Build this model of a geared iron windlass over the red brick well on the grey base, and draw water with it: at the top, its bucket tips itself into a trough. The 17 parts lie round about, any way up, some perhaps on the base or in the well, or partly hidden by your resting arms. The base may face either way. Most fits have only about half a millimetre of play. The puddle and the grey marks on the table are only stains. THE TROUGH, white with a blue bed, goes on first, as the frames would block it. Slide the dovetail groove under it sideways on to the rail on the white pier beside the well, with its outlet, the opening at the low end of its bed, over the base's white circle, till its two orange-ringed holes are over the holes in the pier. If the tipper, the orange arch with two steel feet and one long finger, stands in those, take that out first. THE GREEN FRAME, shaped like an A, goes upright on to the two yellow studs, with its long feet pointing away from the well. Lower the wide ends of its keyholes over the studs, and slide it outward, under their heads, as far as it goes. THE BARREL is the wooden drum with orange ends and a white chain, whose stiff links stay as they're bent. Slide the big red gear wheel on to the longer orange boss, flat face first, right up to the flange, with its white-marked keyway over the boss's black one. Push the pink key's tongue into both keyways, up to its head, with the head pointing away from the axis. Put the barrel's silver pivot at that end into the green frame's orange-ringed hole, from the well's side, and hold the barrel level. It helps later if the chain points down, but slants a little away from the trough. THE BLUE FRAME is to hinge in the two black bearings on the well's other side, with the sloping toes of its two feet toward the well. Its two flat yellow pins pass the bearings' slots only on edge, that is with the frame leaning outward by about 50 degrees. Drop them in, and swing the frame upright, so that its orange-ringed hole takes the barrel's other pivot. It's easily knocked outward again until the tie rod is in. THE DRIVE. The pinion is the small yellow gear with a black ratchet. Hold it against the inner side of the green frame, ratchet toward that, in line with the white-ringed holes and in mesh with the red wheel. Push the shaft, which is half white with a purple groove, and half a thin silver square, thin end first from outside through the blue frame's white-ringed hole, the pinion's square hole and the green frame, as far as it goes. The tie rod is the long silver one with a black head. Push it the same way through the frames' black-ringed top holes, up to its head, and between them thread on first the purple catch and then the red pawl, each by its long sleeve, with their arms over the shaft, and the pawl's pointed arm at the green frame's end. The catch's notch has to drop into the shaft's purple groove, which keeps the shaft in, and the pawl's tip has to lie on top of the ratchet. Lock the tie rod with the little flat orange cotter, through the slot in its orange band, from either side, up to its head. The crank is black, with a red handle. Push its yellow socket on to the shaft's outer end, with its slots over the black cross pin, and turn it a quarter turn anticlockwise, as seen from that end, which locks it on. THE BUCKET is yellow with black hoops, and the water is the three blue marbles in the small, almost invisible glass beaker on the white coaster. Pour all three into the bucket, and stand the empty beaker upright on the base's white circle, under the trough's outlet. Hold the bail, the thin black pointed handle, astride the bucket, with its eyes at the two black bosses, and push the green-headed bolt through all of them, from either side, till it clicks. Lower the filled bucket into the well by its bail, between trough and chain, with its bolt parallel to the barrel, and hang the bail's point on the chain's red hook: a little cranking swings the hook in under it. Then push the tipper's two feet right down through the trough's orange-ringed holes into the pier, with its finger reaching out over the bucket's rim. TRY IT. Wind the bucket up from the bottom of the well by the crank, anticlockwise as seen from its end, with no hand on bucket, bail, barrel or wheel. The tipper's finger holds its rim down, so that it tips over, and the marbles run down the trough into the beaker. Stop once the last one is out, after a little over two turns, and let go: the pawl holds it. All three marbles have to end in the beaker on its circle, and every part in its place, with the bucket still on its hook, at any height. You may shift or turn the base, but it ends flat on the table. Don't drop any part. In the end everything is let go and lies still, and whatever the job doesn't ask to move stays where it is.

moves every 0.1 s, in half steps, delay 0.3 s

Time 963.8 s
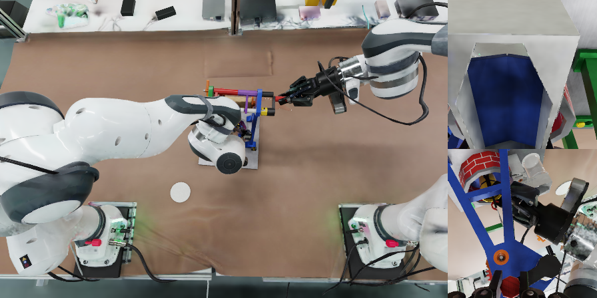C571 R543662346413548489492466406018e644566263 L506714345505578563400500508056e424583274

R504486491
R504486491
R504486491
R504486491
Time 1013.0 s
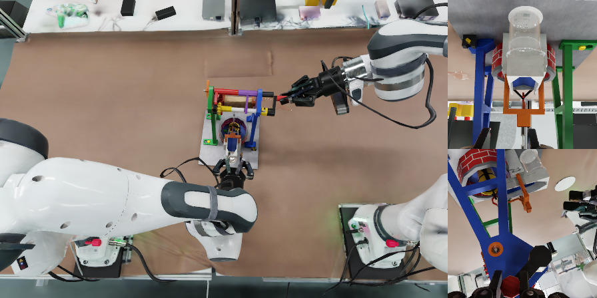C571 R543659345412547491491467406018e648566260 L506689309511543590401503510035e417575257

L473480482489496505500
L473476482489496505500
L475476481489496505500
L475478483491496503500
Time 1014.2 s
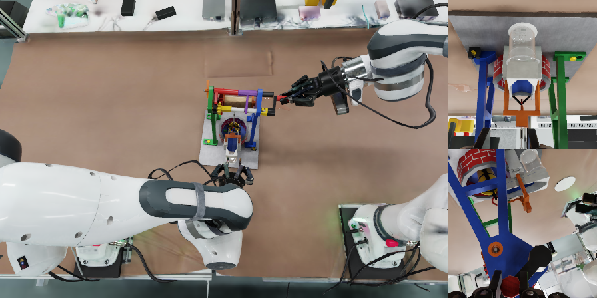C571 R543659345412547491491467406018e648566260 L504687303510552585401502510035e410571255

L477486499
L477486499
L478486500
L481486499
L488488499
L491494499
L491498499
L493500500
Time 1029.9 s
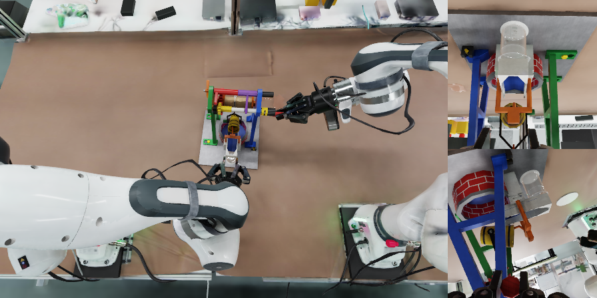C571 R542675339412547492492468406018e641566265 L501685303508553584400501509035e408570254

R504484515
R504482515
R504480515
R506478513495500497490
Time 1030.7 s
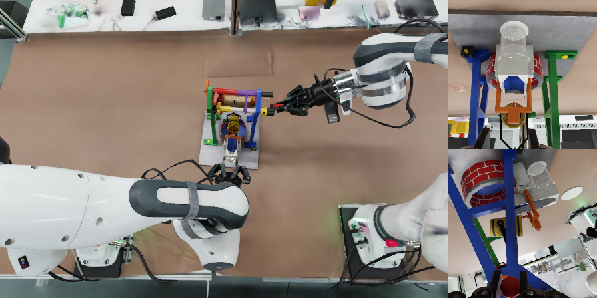C571 R542671344412546492492469405018e640566266 L501685303508553584400501509035e408570254

R508466506
R508462506
R509458504
R509452501
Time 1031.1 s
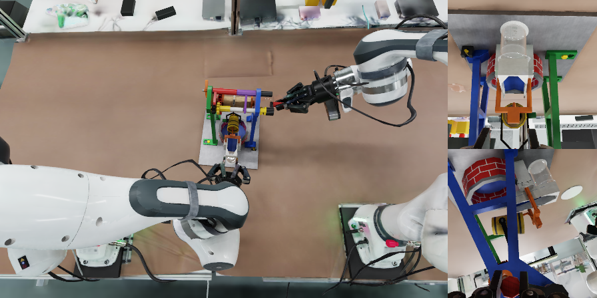C571 R542669345412547492492469405018e640566266 L501685303508553584400501509035e408570254

R508450498
R508450496
R507450493
R508458491
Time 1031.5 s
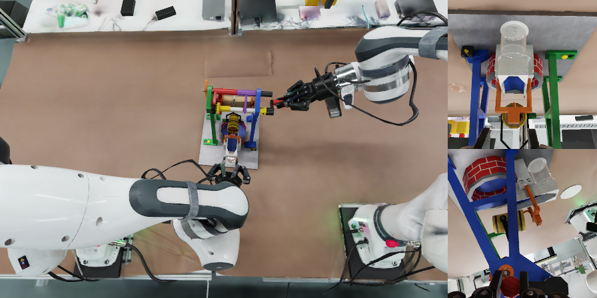C571 R542667346413548491492468405018e641566265 L501685303508553584400501509035e408570254

R507466490
R507472490
R507476490
R507476490
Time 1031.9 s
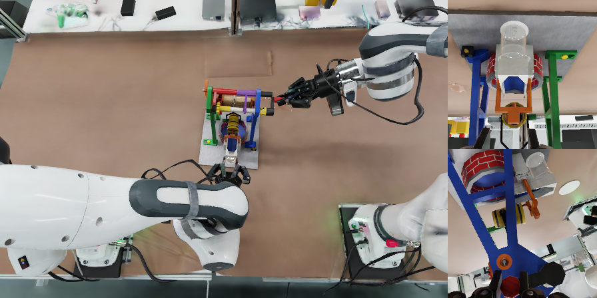C571 R542664347412547491493468406018e643566264 L501685303508553584400501509035e408570254

R507476490
R508478491
R507482493
R507486493
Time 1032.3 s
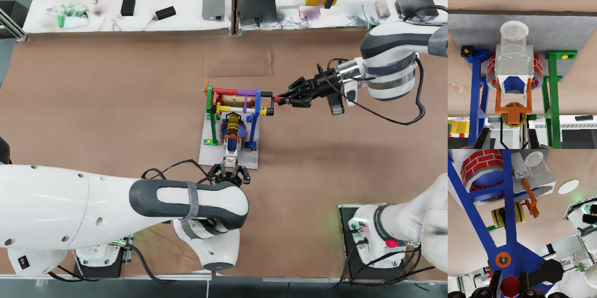C571 R542663346412547491492467406018e644566264 L501685303508553584400501509035e408570254

R507488493
R507488493
R507488493
R507490493
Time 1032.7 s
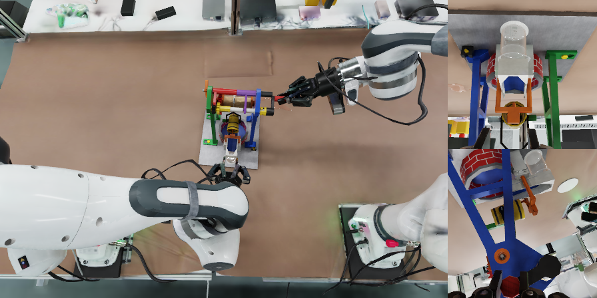C571 R542662346412547491493467406018e645566263 L501685303508553584400501509035e408570254

R507492493
R506498494
R505502496
R504504498
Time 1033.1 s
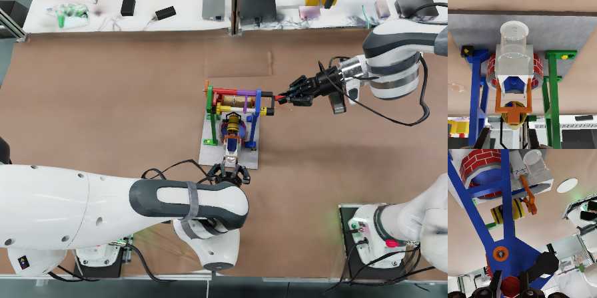C571 R542661346412548491492467406018e645566262 L501685303508553584400501509035e408570254

R504504498
R502504497
R502504497
R502504497
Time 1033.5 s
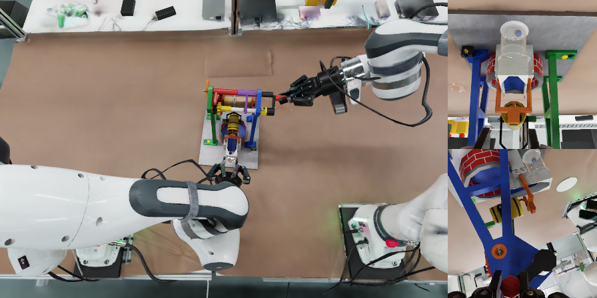C571 R542660346412547491492467406018e646566262 L501685303508553584400501509035e408570254

R502504497
R502504497
R502504497
hold
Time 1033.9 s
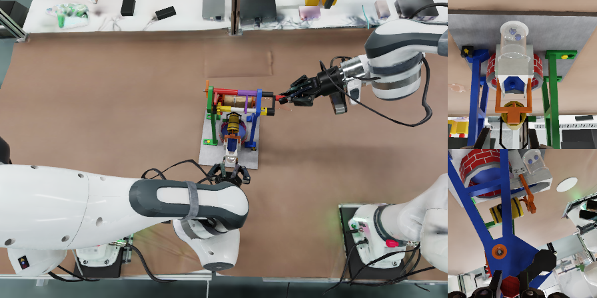C571 R543660346412547491492467406018e646566262 L501685303508553584400501509035e408570254

hold
hold
hold
hold
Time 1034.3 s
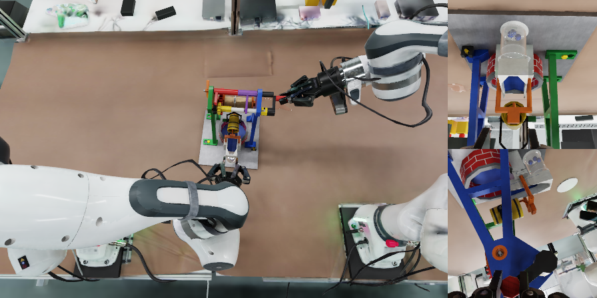C571 R543660346412548491491467406018e647566262 L501685303508553584400501509035e408570254

hold
L495478504507500500500
L487456508514502497500
L478430512521502497500
L472408513528506497500
L466398518532508495500
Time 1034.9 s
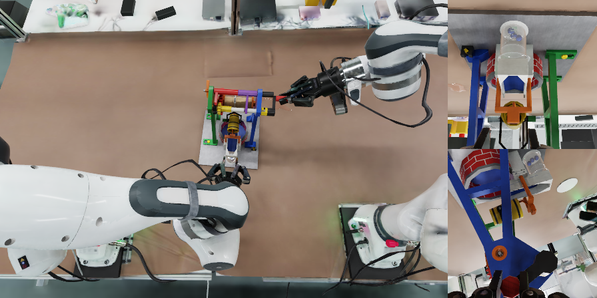C571 R543660346412548491491467406018e647566262 L501685303508553585400501509035e407569253

L464394522534510496500
L463398530532510495500
L464400536532508495500
L465404542531508497500
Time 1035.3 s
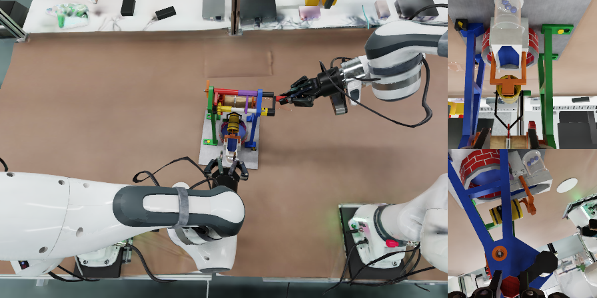C571 R543661346412548491491467406018e647566262 L499674306508544590400501509035e403568251

L466406547531508497500
L474432535523508498500
L482458524516506498500
L488478511510504499500
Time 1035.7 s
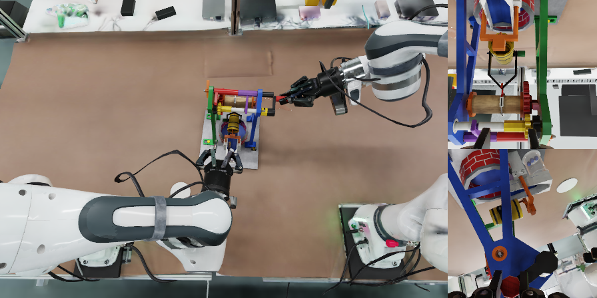C571 R543661346412548491491467406018e647566262 L495661310511531595401502511035e395566247

L494486508507504500500
L496490507507504500500
L497490508506504499500
L497490508506504499500
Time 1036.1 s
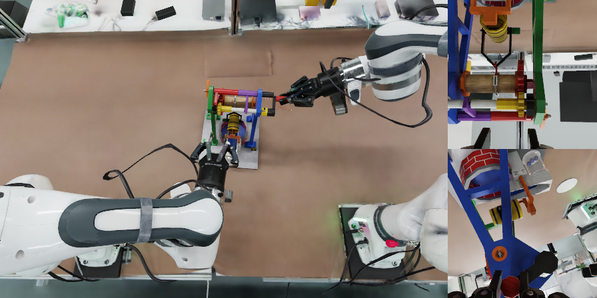C571 R543661345412548491491467406018e647566262 L493655313512525596401502512035e390565245

L498488506506504499500
L498488506506504499500
L498488506506504499500
L498490506506504499500
L498488506506504499500
L496490507506504499500
L496492507506504499500
L494492506
L494492506
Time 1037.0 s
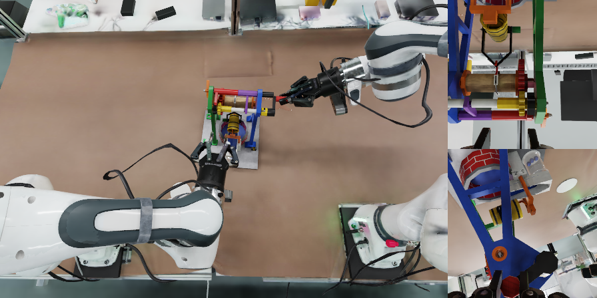C571 R543661345412548491491467406018e647566262 L493655313513525596401501513035e390565245

L495492504
L497490505
L497490505
R499492497 L497492505
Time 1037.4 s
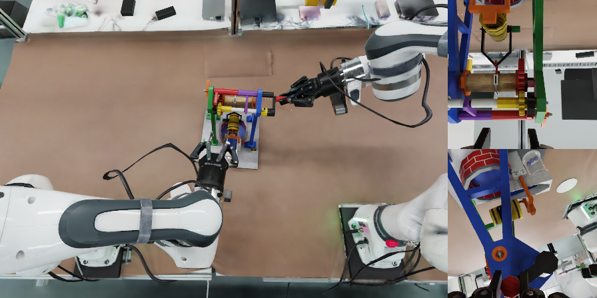C571 R543661345412548491491467406018e647566262 L493655313513524596401501513035e390565245

R499486494 L497492505
R498480492 L497492505
R499476487 L497492505
R500476486 L497492505
R498478484 L495494504
R499482483 L496496502
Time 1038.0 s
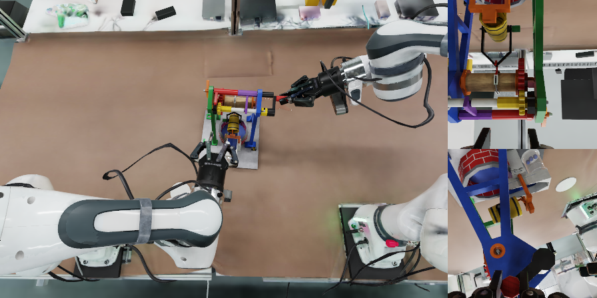C571 R543659345412547491492468406018e648566261 L493655313513524596401501514035e390565245

R499484483
R498486482
R499488480
R498490482
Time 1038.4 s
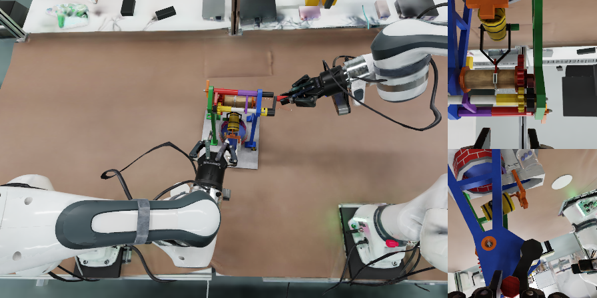C571 R543656343412547491493468406018e651566258 L492654314514523596401500514035e389565245

R499492483
R499494487
R499496487
R499496487
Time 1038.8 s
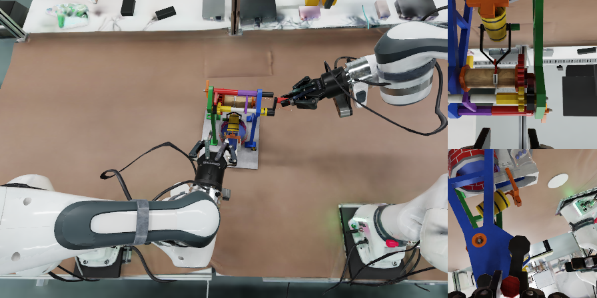C571 R542654339412546491493468406018e654566256 L492654314514522596401501514035e389565245

R499498490
R499498494
hold
hold
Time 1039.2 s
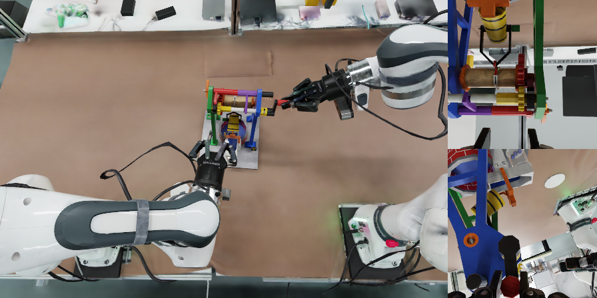C571 R542653337412546490493468406018e656567254 L492654314514522596401501514035e389565245

R501500506
R500500507
R500500507
R500500507
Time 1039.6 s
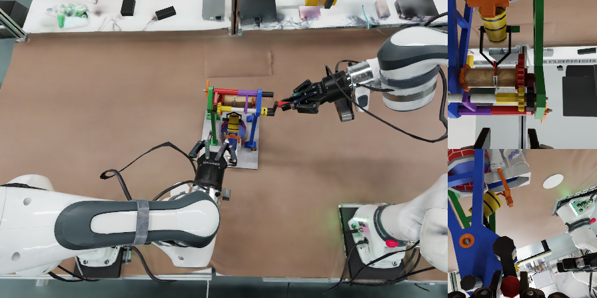C571 R542653336412547490493468406018e657567254 L492654314514522596401501514035e389565245

R500500507
R500500507
R501500506
R499500504
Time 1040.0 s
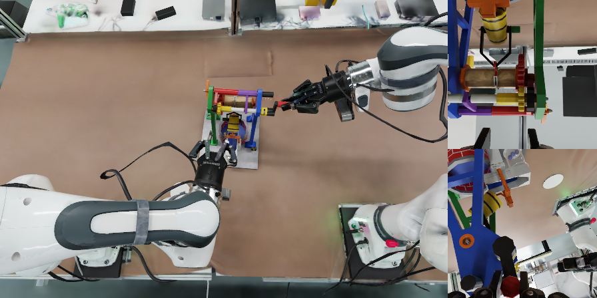C571 R542653336412547490493467406018e657567254 L492654314514522596401501515035e389565245

R499500504
hold
R500500500
R499500494
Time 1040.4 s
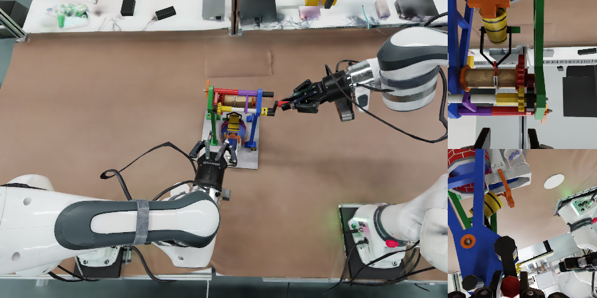C571 R542653336412547491492467406018e657567253 L492654314515522596401501515035e389565245

R498500489
R498500484
R499500480
R498502477
R499502476
R499504476
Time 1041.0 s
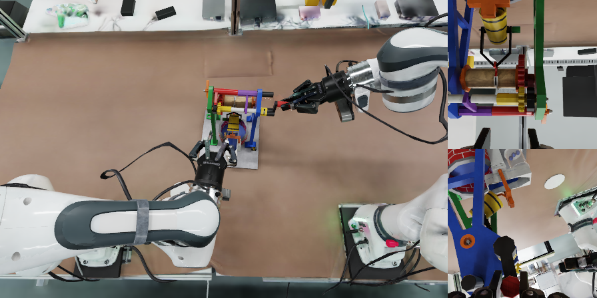C571 R542652335413548492491467406018e658567253 L492654314514522596401501515035e389565245

R498504477
R498506477
R499504483
R498504489
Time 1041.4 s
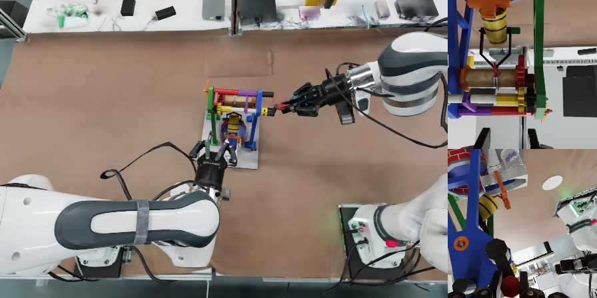C571 R542652333413548492491468406018e659567252 L492654314514522596401501515035e389565245

R499502494
hold
hold
hold
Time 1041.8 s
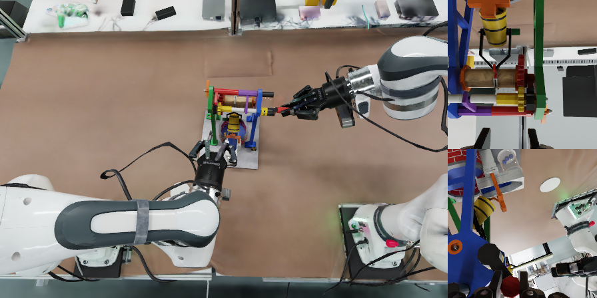C571 R542653331413548491492468406018e660568251 L492654314514522596401501515035e389565245

hold
R499502494
R498504492
R498504489
R496504488
R496506488
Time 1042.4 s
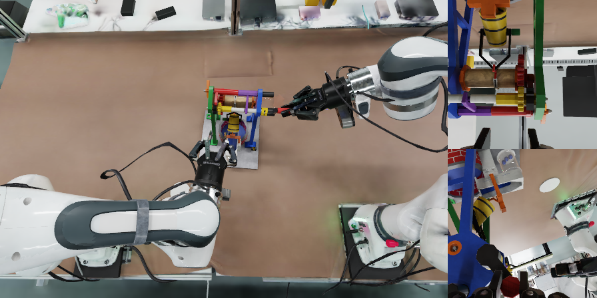C571 R542653331413548491492468406018e660568251 L492654314514522596401501515035e389565245

R496506488
R496506488
R496506488
R494504491
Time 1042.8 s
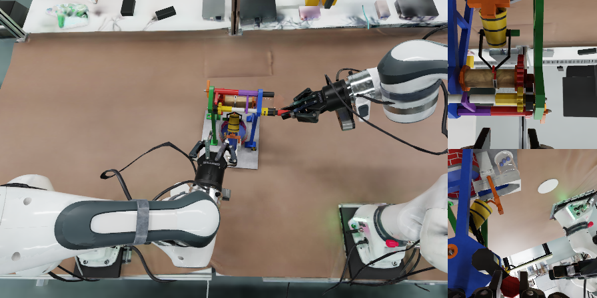C571 R542654329413548491492467406018e661568250 L492654314514522596401501515035e389565245

R494502494
R494500498
R496500499
R496498499
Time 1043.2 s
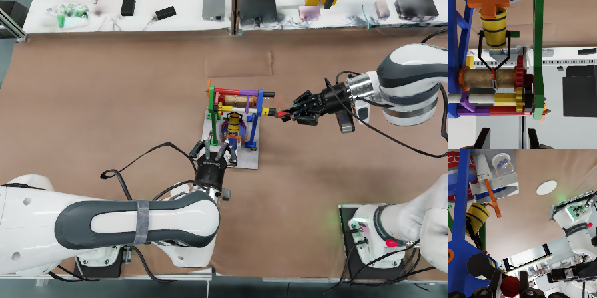C571 R542655327413548491491466406018e662568250 L492654314514522596401501515035e389565245

R496498499
R496498499
R496498499
R496498499
R496498499
R496498499
R496498499
hold
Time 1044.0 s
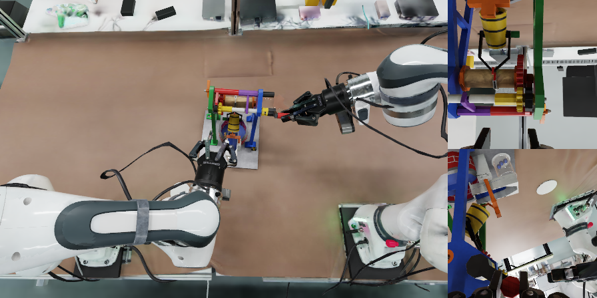C571 R542655327413548491491466406018e662568250 L492654314515522596401501515035e389565245

hold
hold
R500498500499498502514
R500498500499498502514
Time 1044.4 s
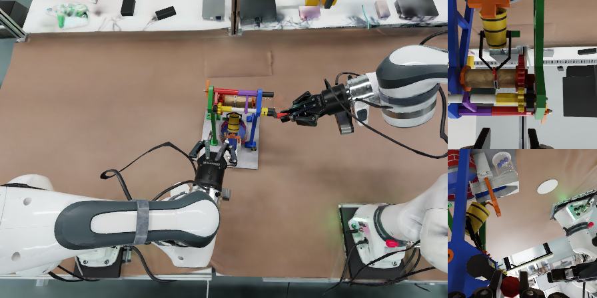C571 R541655327413548492491467406018e662568250 L492654314515522596401501515035e389565245

R500498500499498502514
R500498500499500502507
hold
hold
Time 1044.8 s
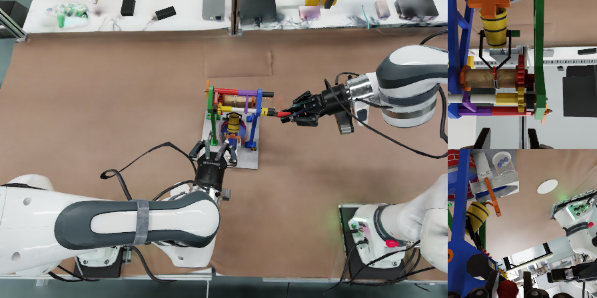C571 R541655327413548491491467406028e662568250 L492654314515522596401501515035e389565245

hold
hold
hold
hold
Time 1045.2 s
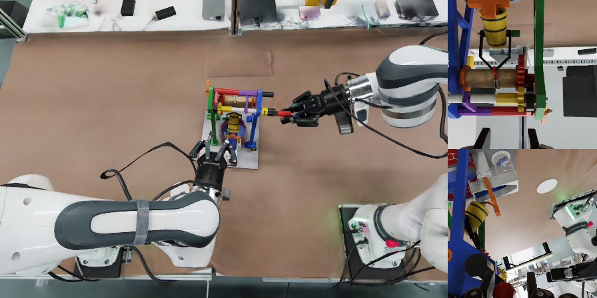C571 R541655327412548491491467406032e662568250 L492654314515522596401501515035e389565245

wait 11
R508496503500500500528
R515492503500500500528
R523488506500500500527
R530488506501498498514
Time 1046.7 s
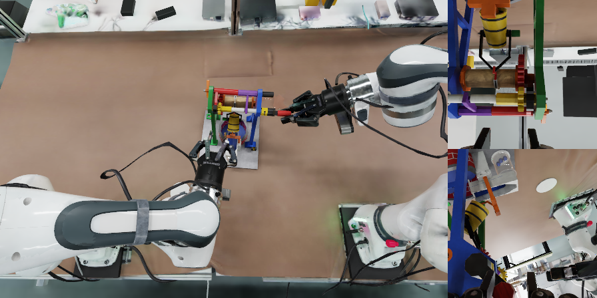C571 R541655327412547491492467406032e662568250 L492654314515522596401501515035e389565245

R535488505
R539490502
R544486503
R551484503
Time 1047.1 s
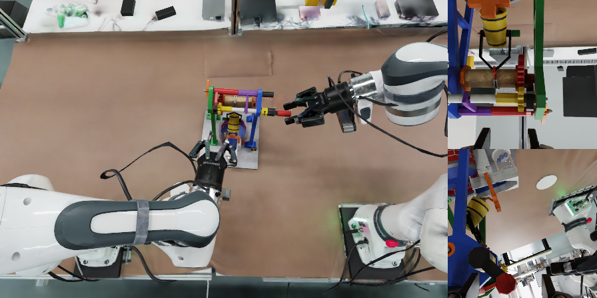C571 R543653328411546492492467406059e663569249 L492654314515522596401501515035e389565245

R564474505496500495500
R578468506496502495500
R582466507496502495500
R576468505
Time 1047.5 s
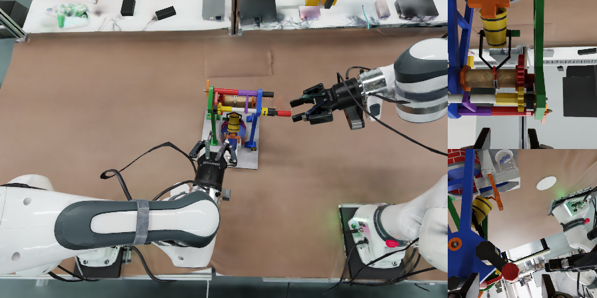C571 R548650329411546491493468405059e666570246 L492654314515522596401501515035e389565245

R565474503
R544488498497502493500
R537494498497502493500
R533500501496500492500
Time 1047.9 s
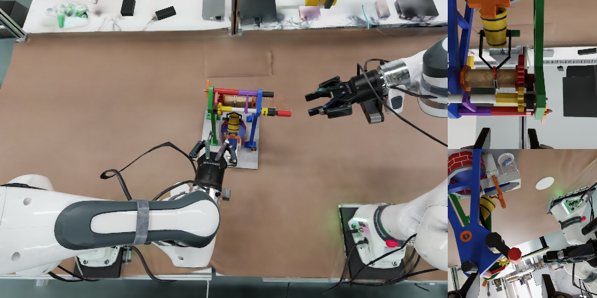C571 R558644331411545491493468406059e671572239 L492654314515522596401501515035e389565245

R533500501496500492500
R533500505496502492500
R532496507497502491500
R530496506497502491500
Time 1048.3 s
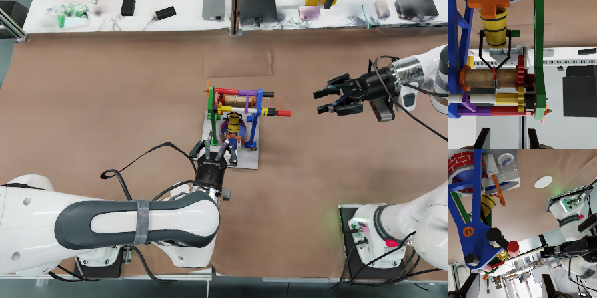C571 R563642331411544491494468405059e673574235 L492654314515522596401501515035e389565245

R530494506497502491500
R529494507496502492500
R523496508496502492500
R519498508497502493500
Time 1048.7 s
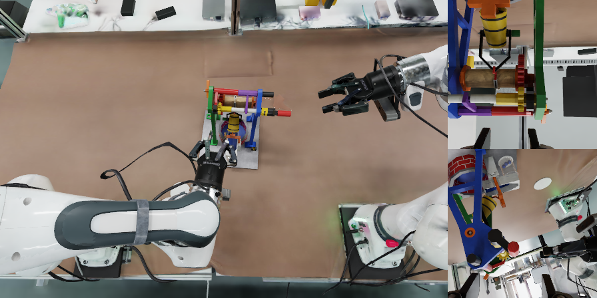C571 R566641331411544491494468405059e674575234 L492654314515522596401501515035e389565245

R514502507497502491500
R513504506497502491500
R512504508497502491500
R512504508497502491500
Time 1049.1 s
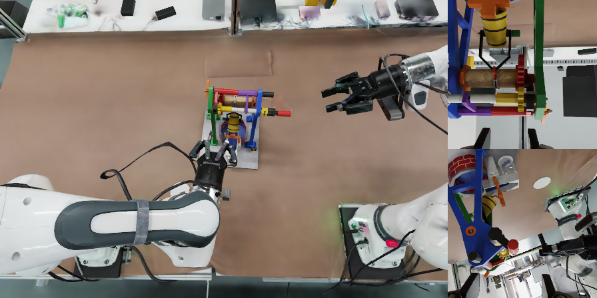C571 R567640331411544491494468406059e674575233 L492654314515522596401501515035e389565245

R512504508497502491500
R512504508497502491500
R512504508497502491500
R510502507497502493500
R507500504
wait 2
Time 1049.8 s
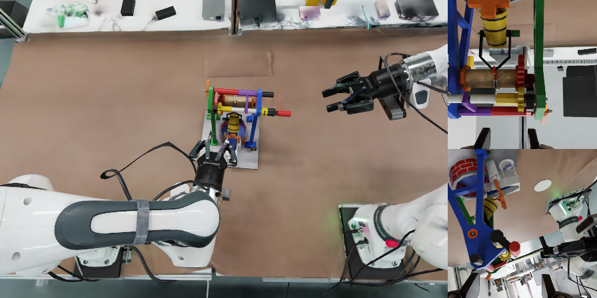C571 R568640331412546491493467406059e674575232 L492654314515522596401501515035e389565245

hold
hold
hold
hold
hold
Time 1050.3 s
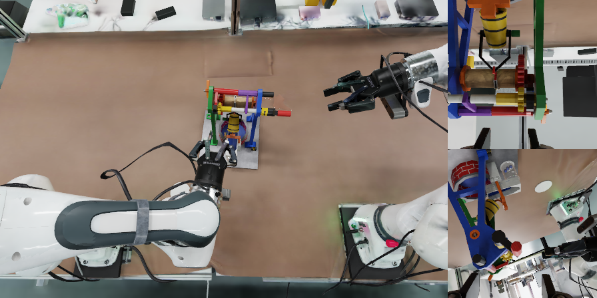C571 R569640332412546491492467406059e674575232 L492654314515522596401501515035e389565245

hold
hold
hold
hold
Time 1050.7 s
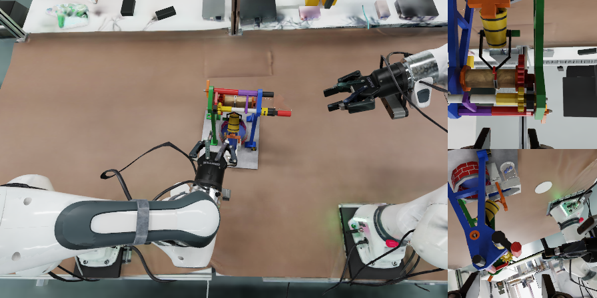C571 R569640331412547491492467406059e674575232 L492654314515522596401501515035e389565245

hold
hold
hold
hold
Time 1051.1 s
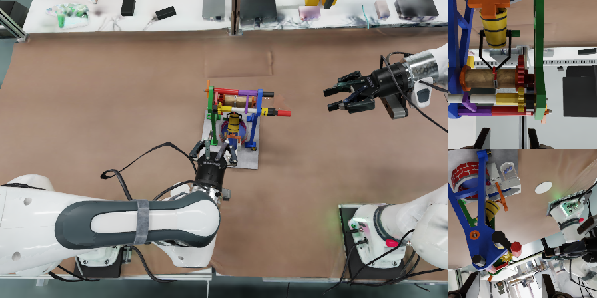C571 R569640331412547491492467406059e674575232 L492654314515522596401501515035e389565245

hold
hold
hold
hold
